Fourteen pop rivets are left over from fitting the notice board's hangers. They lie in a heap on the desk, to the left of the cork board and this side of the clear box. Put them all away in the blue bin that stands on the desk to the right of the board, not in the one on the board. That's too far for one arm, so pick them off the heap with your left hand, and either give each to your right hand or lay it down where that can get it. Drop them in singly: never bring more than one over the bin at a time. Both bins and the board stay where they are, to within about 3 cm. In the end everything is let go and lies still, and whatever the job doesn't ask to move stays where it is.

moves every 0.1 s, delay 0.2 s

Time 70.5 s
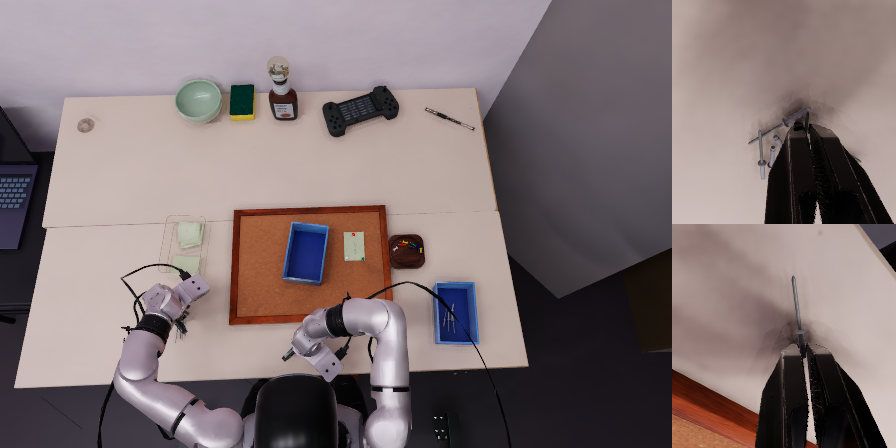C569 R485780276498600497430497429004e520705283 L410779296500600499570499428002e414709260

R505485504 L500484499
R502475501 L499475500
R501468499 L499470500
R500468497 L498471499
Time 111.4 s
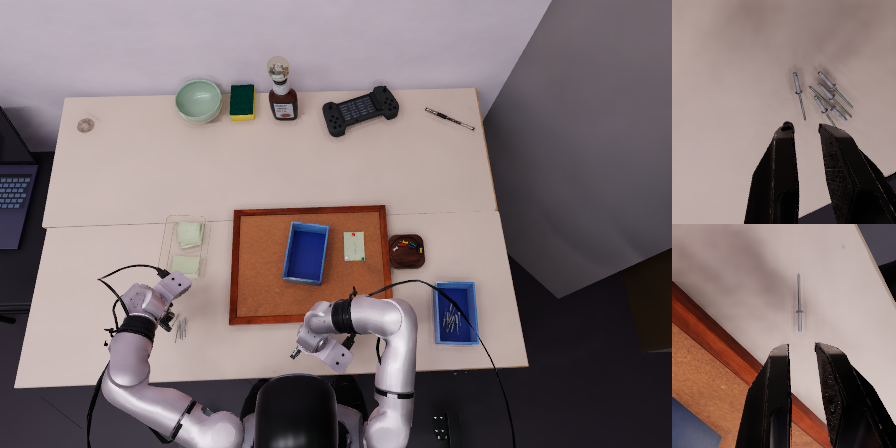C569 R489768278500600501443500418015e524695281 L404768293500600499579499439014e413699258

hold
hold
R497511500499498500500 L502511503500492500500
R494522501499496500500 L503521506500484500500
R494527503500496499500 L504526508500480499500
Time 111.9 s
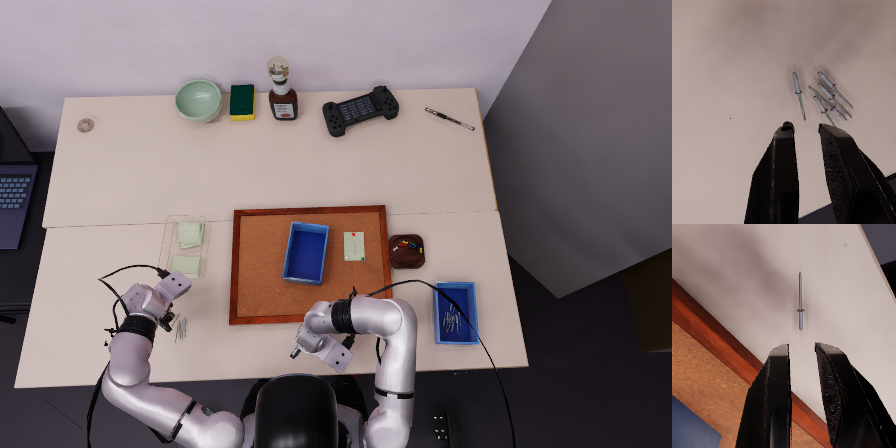C569 R488769278500600500444500417015e523696282 L404769293500600499580499440014e414700259

R497527505502497499500 L502523509501480499500
R499521504 L500517507502486500500
R501516504 L499512504502492500500
R501509503 L498507502501496500500
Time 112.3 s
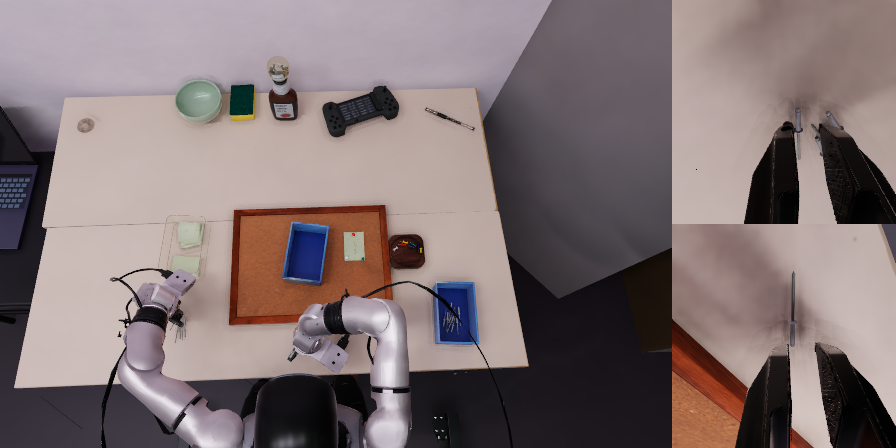C569 R486779278500600499448499415015e520703283 L406779296501600498590498457014e417706264

R502506502 L499504501
R502504501 L500503500
R502504501 L500503499
R502504501500501499484 L500503499500501501486
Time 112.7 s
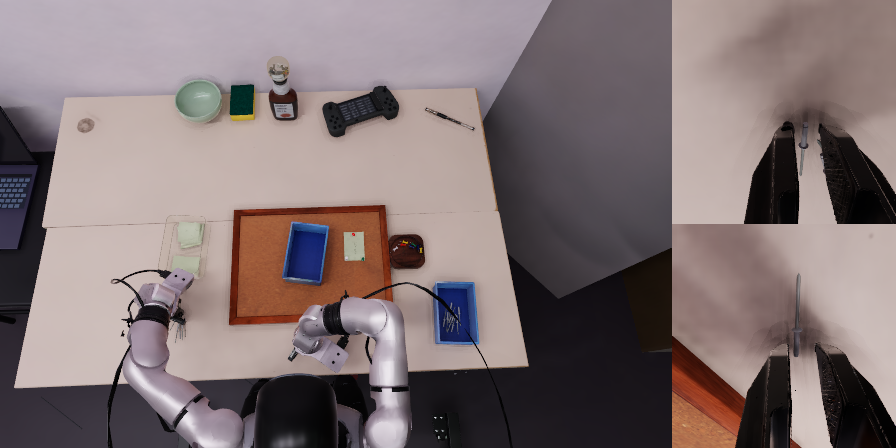C569 R486780278500600500448500414015e519705283 L405780296501600499592498461014e417708265

R502504501500501499484 L500502499500501500487
R504500504502502498500 L498498499
R504496504502502498500 L498494499
R504485503 L498484498
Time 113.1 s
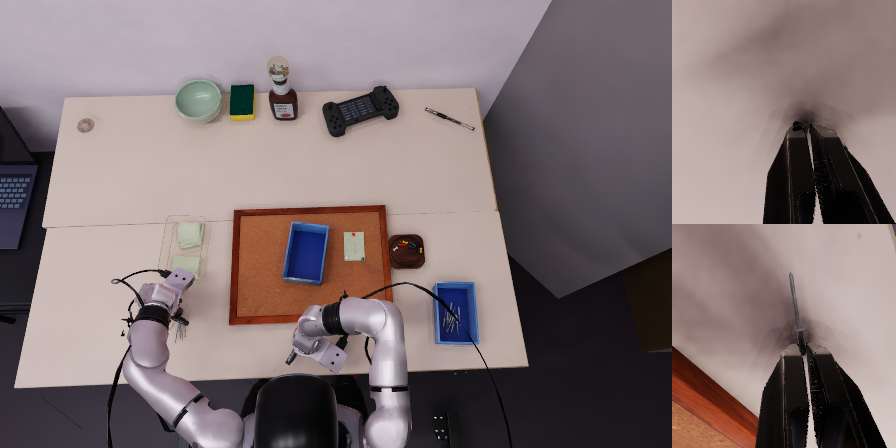C569 R485780277499600498449498414004e519705283 L406780297502600499592498461003e417708265

R502475499 L498473499
R501469498 L498467498499507501498
R501468496 L499467497499515501498
R501479496 L499479496499513501498
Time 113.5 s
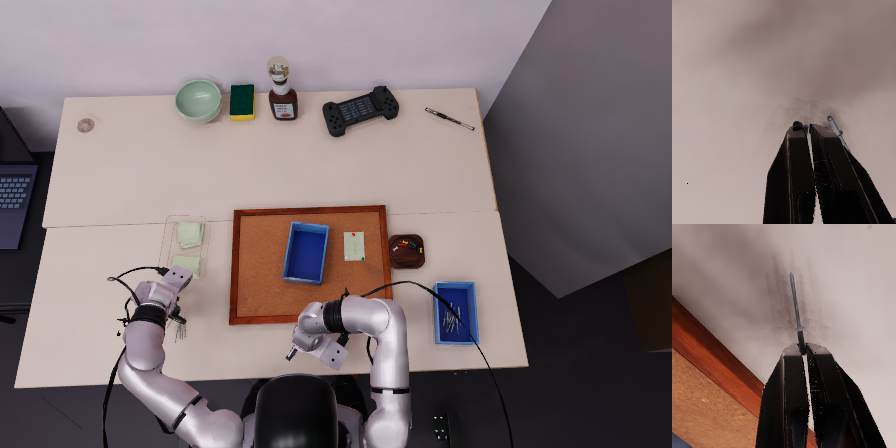C569 R486774280500600502447501415004e520701282 L406774297501600500591499459003e416705264

R501491496 L499492497499507500498
R500498497 L500498498
L499497500
L499497500
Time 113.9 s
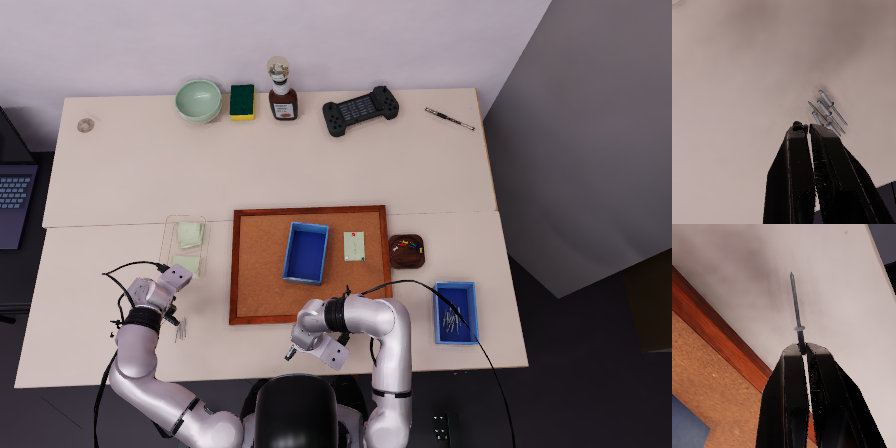C569 R486768279500600500448501415003e521695281 L406768296501600499585499448003e415700261

L499497500
L499498500
hold
hold
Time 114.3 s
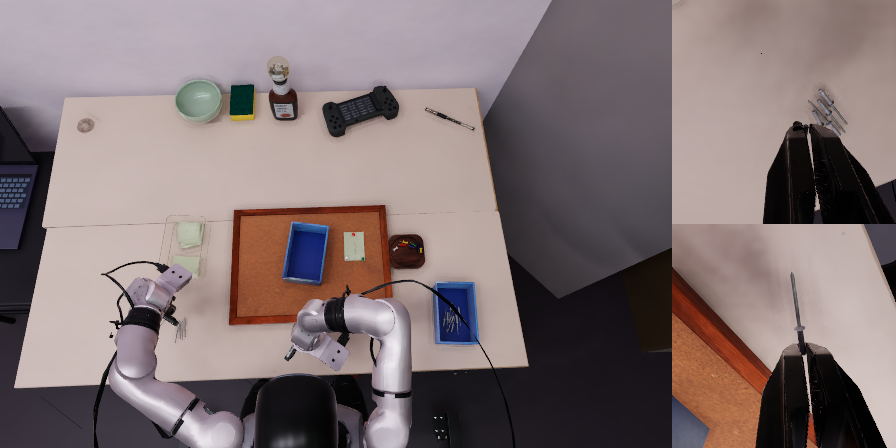C569 R486768278500600500447500415003e521695281 L405768296501600499585499448003e415700261

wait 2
R514499503500504501497 L514500497500506500498
R527498505500508501497 L527501494500512500498
R537498506500512500497 L538502491500518500498
R540499504500513499497 L542502490499521499498
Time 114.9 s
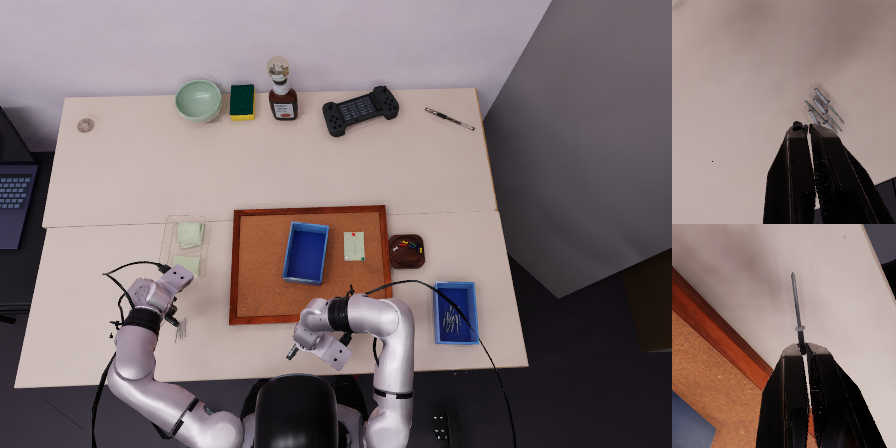C569 R490766280499600500442499418003e526694281 L408767295500600499582499443003e415699261

R541500504500514498497 L543502490500523499498
R541500504500514498497 L542502490500523499498
R541500503499514498497 L542502490500523499498
R541500503499514499497 L543502490500523499498
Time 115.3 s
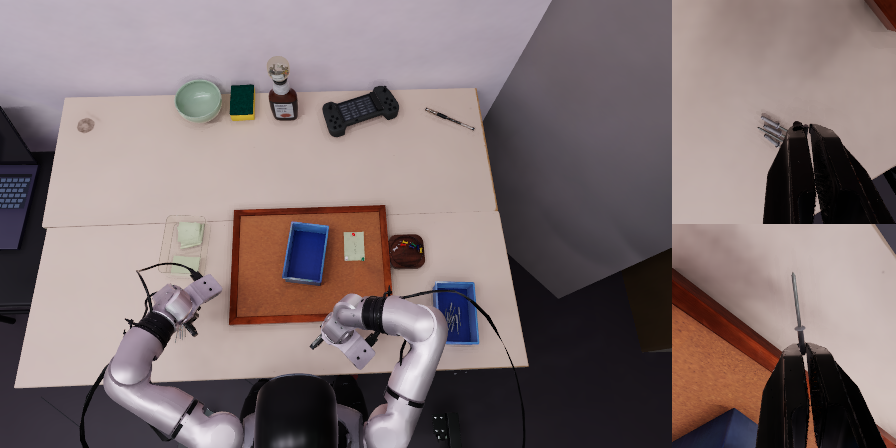C569 R504765283499600501428500431003e539693277 L422768292500600499564499423003e415697260

R541500503499512499497 L544502490500521499498
R542500503498510499497 L544501490500519499498
R542500503498509498497 L543501489499516499498
R543500505499509498497 L542501489499516499498
